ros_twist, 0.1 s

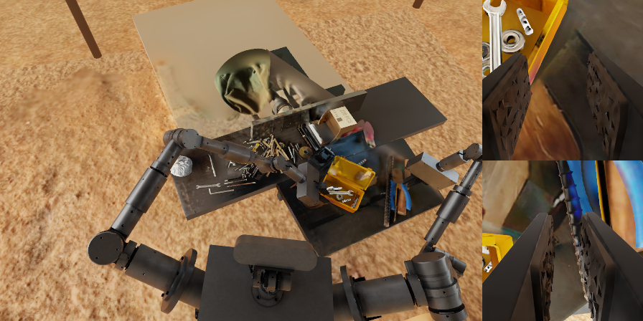R 485 -556 142, 11 24 -96, -39 -88 -27, 12. L 409 -235 92, -4 -70 -71, -100 3 3, 29. Camera -171 41 1240, 53 6 -85, 11 -99 0

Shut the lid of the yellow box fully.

right_twist: {linear: {x: 0.000, y: 0.000, z: 0.000}, angular: {x: 0.00, y: 0.00, z: 0.00}}
right_gripper: {position: 0.012}
left_twist: {linear: {x: -0.094, y: 0.100, z: 0.063}, angular: {x: -0.02, y: -0.05, z: -0.25}}
left_gripper: {position: 0.030}
